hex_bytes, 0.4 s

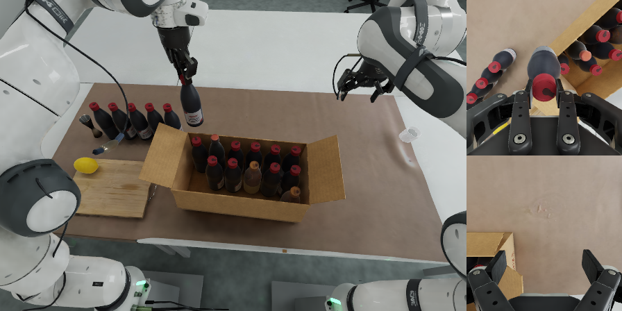R 383 539 532, 1 100 0, 99 -1 -11, 88. L -148 461 550, 0 100 -2, 64 -2 -77, 32. Camera 871, -1 85 52, 100 1 0

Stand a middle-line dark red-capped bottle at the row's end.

8008008008008008000008CC6DFA0180C7FD7C6FF6
